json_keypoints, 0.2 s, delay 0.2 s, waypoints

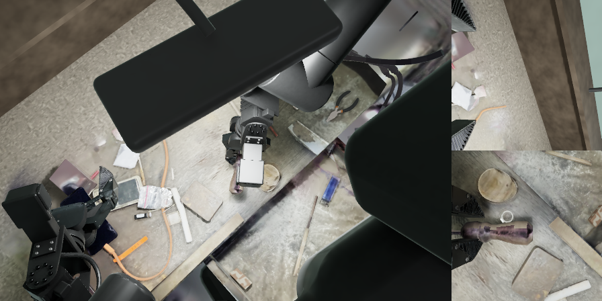R 276 32 65, -10 13 -99, 59 80 5, 29. L 377 329 247, 79 -22 -57, -27 -96 -1, 108. Camera 114 169 906, 23 -14 -96, -53 -85 0
{"right": {"points": [287.6, 16.2, 183.3, 261.4, 12.4, 63.7, 290.5, 51.7, 66.1]}, "left": {"points": [282.4, 355.3, 315.7, 360.1, 267.6, 246.8, 394.6, 390.8, 247.5]}}

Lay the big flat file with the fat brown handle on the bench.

{"right": {"points": [331.9, 33.3, 168.6, 315.9, 33.2, 49.2, 322.4, 52.1, 50.0]}}
